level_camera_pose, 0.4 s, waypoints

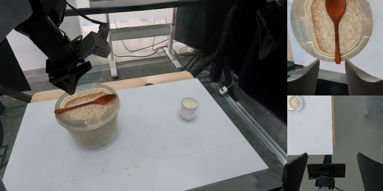R 361 240 463, -10 89 44, 97 0 22, 87. L -196 309 406, 28 93 25, 31 16 -94, 44. Camera 552, 0 65 76, 100 0 0
R590560366490589544597500522087 L451577351528593525531516406044

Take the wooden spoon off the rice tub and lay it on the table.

L452586352527593525533516407043
